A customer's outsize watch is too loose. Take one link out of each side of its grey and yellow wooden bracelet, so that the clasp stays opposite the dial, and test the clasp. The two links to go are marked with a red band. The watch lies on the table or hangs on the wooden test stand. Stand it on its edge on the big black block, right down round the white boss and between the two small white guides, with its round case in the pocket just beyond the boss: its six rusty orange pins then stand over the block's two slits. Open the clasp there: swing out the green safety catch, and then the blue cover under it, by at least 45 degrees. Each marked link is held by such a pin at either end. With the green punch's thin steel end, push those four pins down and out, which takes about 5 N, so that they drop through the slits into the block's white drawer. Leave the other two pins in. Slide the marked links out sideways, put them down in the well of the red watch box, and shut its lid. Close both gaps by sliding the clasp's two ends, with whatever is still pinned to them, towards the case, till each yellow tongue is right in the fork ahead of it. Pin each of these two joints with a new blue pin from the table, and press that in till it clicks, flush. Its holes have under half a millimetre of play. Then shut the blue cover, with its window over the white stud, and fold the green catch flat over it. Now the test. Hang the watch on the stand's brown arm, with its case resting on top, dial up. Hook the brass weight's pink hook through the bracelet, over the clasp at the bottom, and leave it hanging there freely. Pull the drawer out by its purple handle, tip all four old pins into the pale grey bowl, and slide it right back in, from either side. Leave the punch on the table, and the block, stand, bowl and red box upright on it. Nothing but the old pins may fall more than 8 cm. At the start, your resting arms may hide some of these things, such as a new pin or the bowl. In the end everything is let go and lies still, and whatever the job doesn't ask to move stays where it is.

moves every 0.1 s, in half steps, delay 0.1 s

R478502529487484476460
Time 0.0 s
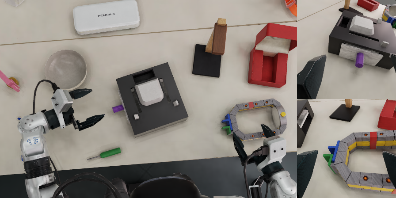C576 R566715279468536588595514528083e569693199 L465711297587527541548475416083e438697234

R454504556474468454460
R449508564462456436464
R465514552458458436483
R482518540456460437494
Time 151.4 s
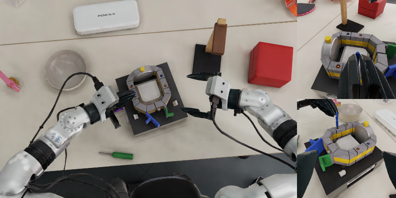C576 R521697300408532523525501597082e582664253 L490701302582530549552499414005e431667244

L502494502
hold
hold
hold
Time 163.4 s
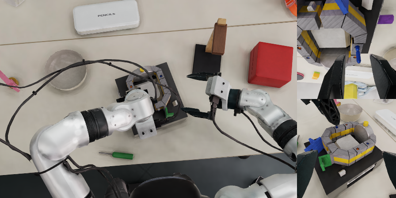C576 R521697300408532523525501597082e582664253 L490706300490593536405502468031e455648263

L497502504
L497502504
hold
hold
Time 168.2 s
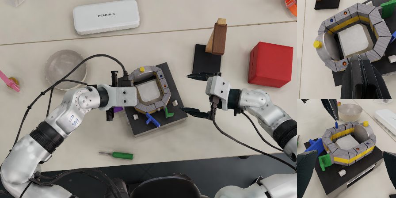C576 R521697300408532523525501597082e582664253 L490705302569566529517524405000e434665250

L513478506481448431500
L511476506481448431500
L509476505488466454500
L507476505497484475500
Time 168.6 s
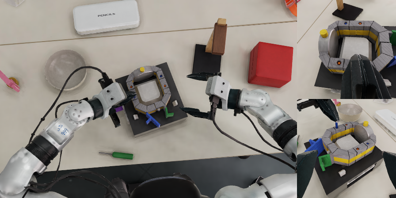C576 R521697300408532523525501597082e582664253 L491705302578543545550500414000e431670245

L506482503503496492500
L504488501
L502492498
L502494500
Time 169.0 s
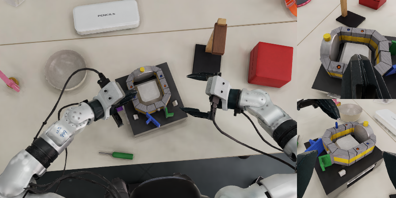C576 R521697300408532523525501597082e582664253 L491703303578541547552500414000e431670244

L502496498
hold
hold
hold
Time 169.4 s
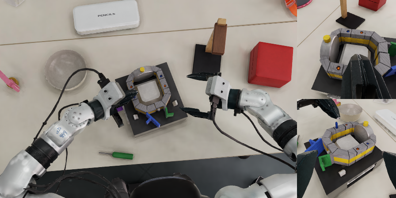C576 R521697300408532523525501597082e582664253 L492702302579540547552499414000e431670244

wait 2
L496508499
L496516499
L496520499
L498522500
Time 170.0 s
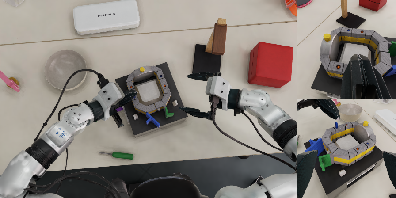C576 R521697300408532523525501597082e582664253 L491704302578539548552499415000e431671243

L498520500
L498518500
L496520497497502504500
L495524495495502507500
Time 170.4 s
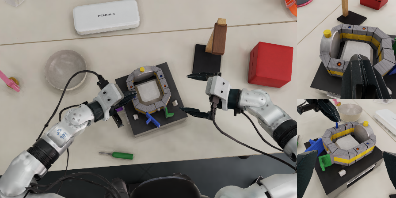C576 R521697300408532523525501597082e582664253 L491705303579538548552500415000e431672244

L493530493493500509500
L491534491491500509500
L493538491491500509500
L495534493493500505500
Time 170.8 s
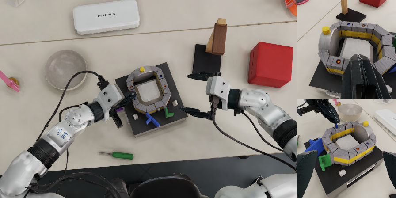C576 R521697300408532523525501597082e582664253 L490707302578541547552499415000e431673244

L497536495
L499534496
L497528495
L497524495
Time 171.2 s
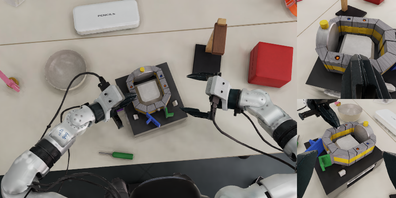C576 R521697300408532523525501597082e582664253 L491710302578540547552499415000e432674244

L495524493495500505500
L495524493495500505500
L495524491495500505500
L495524493493500505500
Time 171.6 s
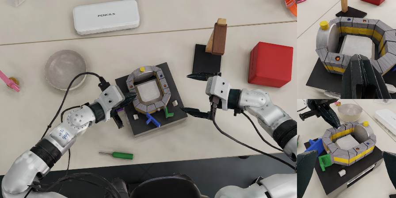C576 R521697300408532523525501597082e582664253 L491710303579539548552500414000e432675244

L495522493493500505500
L497518494494500503500
L497518494494500503500
L497518494494500503500
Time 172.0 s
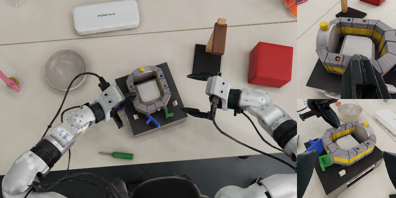C576 R521697300408532523525501597082e582664253 L491710303579539548552500414000e432675244

L497518494494500503500
L497518494493500505500
L497518494493500505500
L497518494494500503500
L497518494495500503500
L497518494495500503500
L497518494494500503500
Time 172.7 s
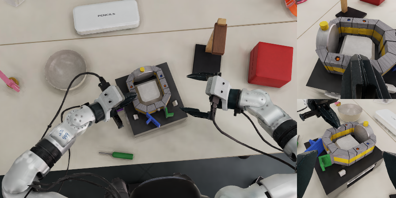C576 R521697300408532523525501597082e582664253 L491710303579539548551501414000e432674244

R536514503 L501496496496500501500
R572528508 L504476499500500498500
R599536516 L504460499
R604534518 L504448499
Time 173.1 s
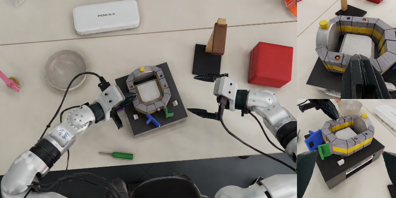C576 R531702301408533522524502597082e582667252 L490709302578542547552499415000e432673244

R604534518 L511452495521526511514
R607534517 L516468488537550525513
R573520514 L514484486549564537510
R539504509 L512492484553568540500
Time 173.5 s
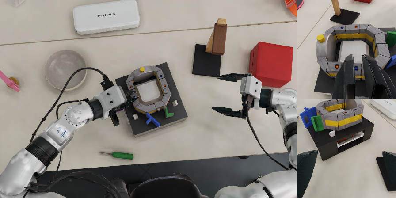C576 R547708303408532521524503597082e582672254 L492704300581546536531518407013e432670245

R514496504 L513494482553568542500
R504498501 L513494482555570542500
R504498503 L511494479555570542500
L511496479553570542500
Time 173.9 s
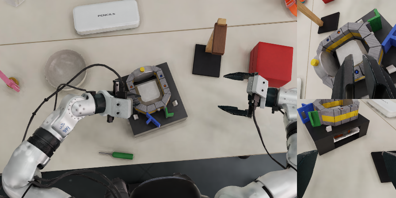C576 R548708304408532522524502597082e581673254 L494704297579558518484548413013e434669250

L509496479553570544500
L509496481551570543500
L509498481551570543500e521494525
L509500481551570543500e523494525
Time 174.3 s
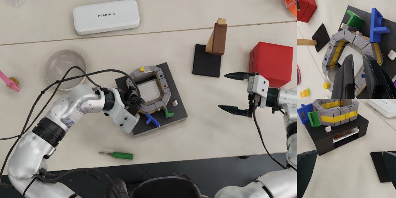C576 R548708304408532523524502597082e581673254 L496705293566575506440558445013e438667254

L508494483553570542500
L506492485555570542500
L506494483553570542500
L508494483551570543500
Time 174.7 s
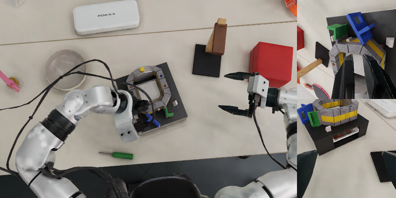C576 R548708304408532523524502597082e581673254 L498705291548587507413549493013e442665259

L508494483551570543500
L506496483551570543500
L506498483550570545500
L506496487552570546500
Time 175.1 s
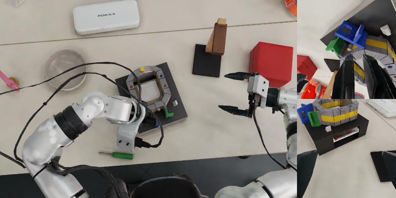C576 R548708304408532523524502597082e581673254 L500705287529594517411520542013e446662262

L503494492534548529500
L496498497518522515500
L496498501505506505500
L500496500
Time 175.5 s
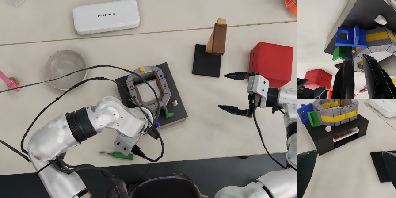C576 R548708304408532523524502597082e581673254 L501705286523594526420503560013e449661263

L500496502
L500496502
L500496502
L500496502
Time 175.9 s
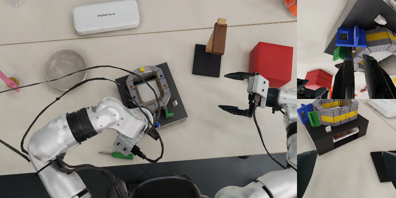C576 R548708304408532523524502597082e581673254 L500705286522594526420502561013e449661263

hold
hold
hold
L497518494500512502500
L496536487499524506500
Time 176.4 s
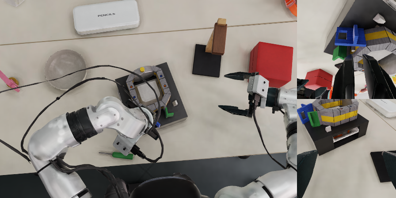C576 R548708304408532523524502597082e581673254 L500705286522594526422501562013e449662264

L495546489499522506500
L497542495500512502500
L498526500
L500512500
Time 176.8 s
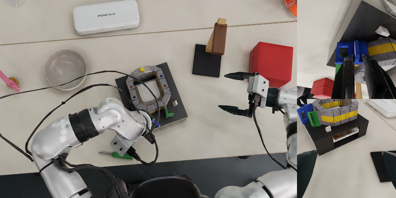C576 R548708304408532523524502597082e581673254 L499712285522595524427500568013e449665264

L502502498500502500495
L503502496500500500495
L501502496500500500494
L501502496498500500495
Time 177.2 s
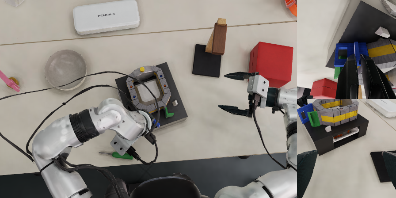C576 R548708304408532523524502597082e581673254 L500712285523594524428500569005e449666264

hold
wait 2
L504502501500474500504
L510502503500450500500
L515502508500432500500
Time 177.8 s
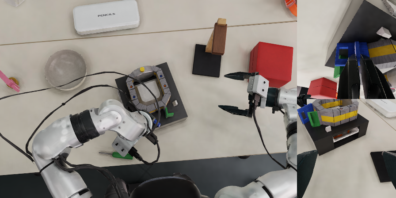C576 R548708304408532523524502597082e581673254 L500712285520594527420500559005e450667264

L515502508500426500500
L513502510500424500500
L511502512500424500500
L508502513500424500500e540496516
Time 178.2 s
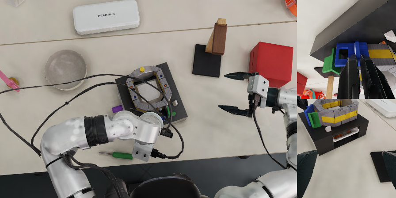C576 R548708304408532523524502597082e581673254 L504712287506594533402499520005e455668266

L504502513500424500500e542488516
L502502512500424500500
L502502512500424498500
L501502510500448498500
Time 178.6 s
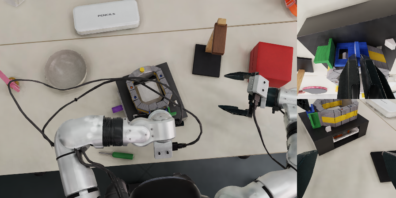C576 R548708304408532523524502597082e581673254 L505712289490594532403498476005e462667269

L499502506502474498500e514492504
L497502504502494500500e504490501
hold
L498502502500498500514
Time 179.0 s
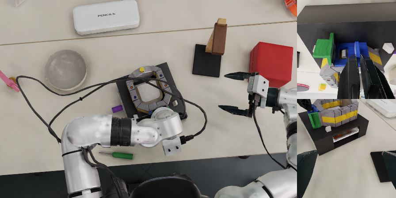C576 R548708304408532523524502597082e581673254 L505712289487594531406499466005e465667270

L498502502500498500509
hold
L502498502
hold
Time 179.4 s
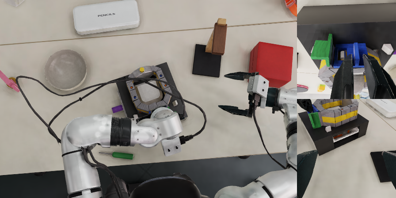C576 R548708304408532523524502597082e581673254 L504713289487594530406498465014e464666270

hold
L502486500
L502472500
L502456500
L502448500e501446496
L510464497497470495500e524454499
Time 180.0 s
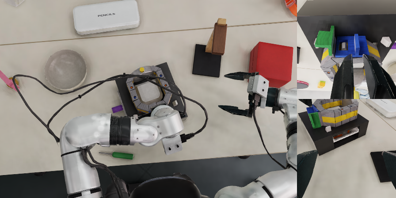C576 R548708304408532523524502597082e581673254 L505706290487594532406499465014e466663270

L517488494493438491500
L519506497491412489500
L514502504493404489500
L514500504493402489500
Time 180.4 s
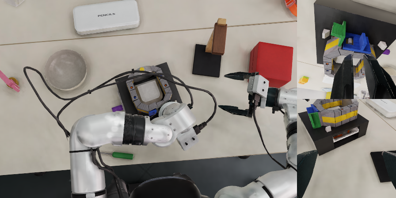C576 R548708304408532523524502597082e581673254 L509705289482596522428502431014e474658269

L514500504494402487500
L516500504494400487500
L516500504494400487500
L516498504494402487500
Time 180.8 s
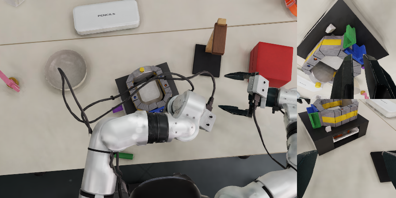C576 R548708304408532523524502597082e581673254 L513705289481598507477502403014e486656267

L515498506494402487500
L507498507497434494500
L497498510500466498500
L491498509502490500500
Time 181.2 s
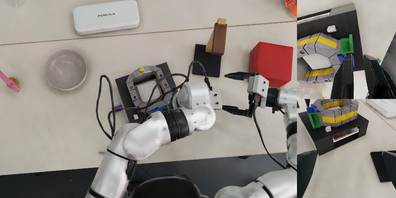C576 R548708304408532523524502597082e581673254 L516705288486599496518498402014e494656265

L493498505
L493498507
L495498505
L495498505
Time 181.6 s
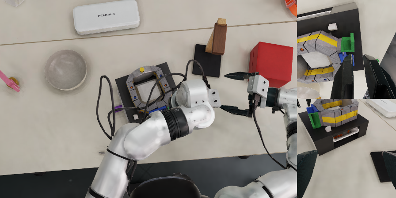C576 R548708304408532523524502597082e581673254 L516705289486599496519498402014e493656265

L495498503
hold
hold
hold
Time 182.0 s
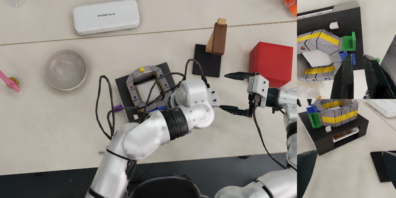C576 R548708304408532523524502597082e581673254 L515705289486599496519499402014e493657265

hold
L505518505502496498500
L511538510505494497500
L509546507505494497500
L505540507
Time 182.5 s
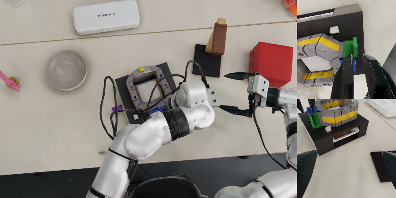C576 R548708304408532523524502597082e581673254 L516710290487599497521500402014e494659265

L501522504
L502510502e504498499
L502502500500500500495e502492498
L503502494496500499495
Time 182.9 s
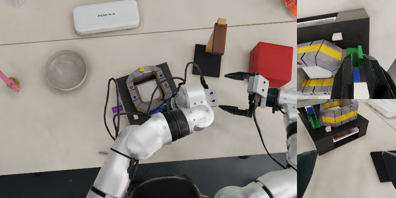C576 R548708304408532523524502597082e581673254 L517712290487599499523502403011e495662265

L500504498498500500494
L502502498498502500495
L502502500500502500495
hold
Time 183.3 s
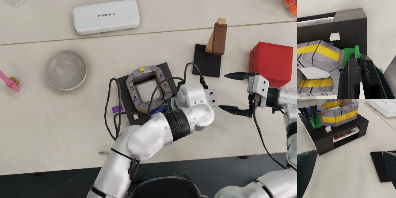C576 R548708304408532523524502597082e581673254 L517713290487599498523501403005e495661265

hold
L497500495500526500504
L491500493500550502500
L489502488500568502500
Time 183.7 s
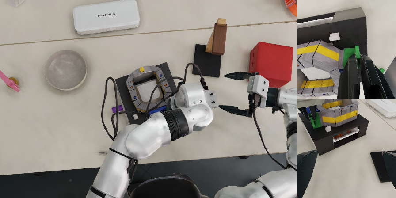C576 R548708304408532523524502597082e581673254 L515713290486599499511500401005e492660266

L491500489500570502500
L491500491498570500500
L491500491498572500500
L491500493498572500500e459476504
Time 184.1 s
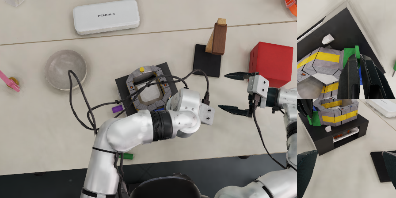C576 R548708304408532523524502597082e581673254 L513712289486599504470499405005e483658268

L491502493500572500500e461476503
L491502493498572502500
L491500495498572500500
L490500499498572502500
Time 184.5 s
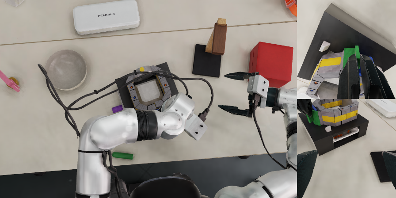C576 R548708304408532523524502597082e581673254 L511713288489599509432499427005e476655269

L490500499498572500500
L492500501498572500500
L494502499498572500500
L498500500498546500500
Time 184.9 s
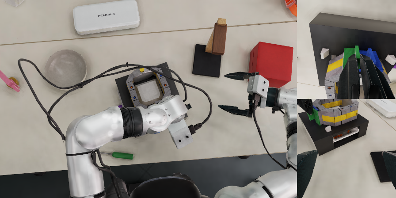C576 R548708304408532523524502597082e581673254 L509713289493599512408498461005e470653269

L500500500498522500500
hold
hold
L502500498500500498514
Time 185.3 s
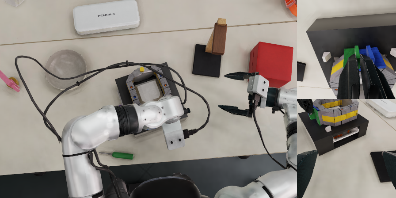C576 R548708304408532523524502597082e581673254 L508713289494599512405498470005e469653269

L502500498500500498509
hold
L502496500
L502496500
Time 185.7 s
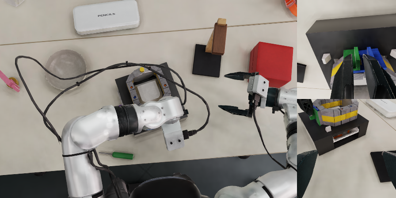C576 R548708304408532523524502597082e581673254 L508713289494599512404498471014e468654269

hold
L502486498
L502474498
L500458498
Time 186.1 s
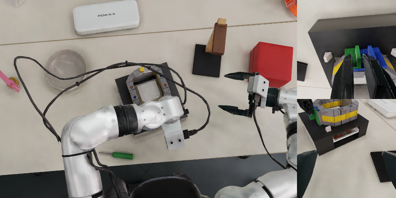C576 R548708304408532523524502597082e581673254 L509711289495599513404499470014e468653268

L500450498
L500464498
L502484498
L502496498
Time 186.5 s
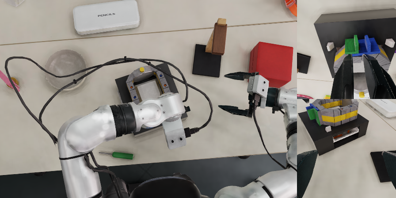C576 R548708304408532523524502597082e581673254 L509705289495599513404499470014e468650268

hold
hold
hold
hold
hold
